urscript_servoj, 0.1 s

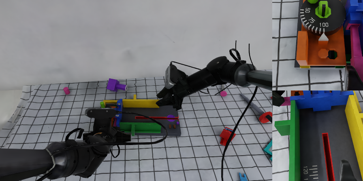R joints 16 121 -87 58 55 -101, 424 -35 107, 10 73 -67, 99 -15 -2, 30. L joints -40 94 -35 -84 -25 53, 320 136 67, 67 -6 -74, -6 -100 2, 21. Camera 24 39 577, 69 2 -72, -1 -100 -4
servoj([0.2822, 2.1187, -1.5252, 1.0066, 0.9518, -1.7546]) # right
rq_move(178) # right
servoj([-0.7032, 1.6442, -0.6103, -1.4679, -0.4405, 0.9247]) # left
rq_move(202) # left

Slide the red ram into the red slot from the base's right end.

servoj([0.2294, 2.0521, -1.4544, 0.9077, 0.9395, -1.6850]) # right
rq_move(176) # right
servoj([-0.7758, 1.5900, -0.5396, -1.4212, -0.5167, 0.8410]) # left
rq_move(200) # left
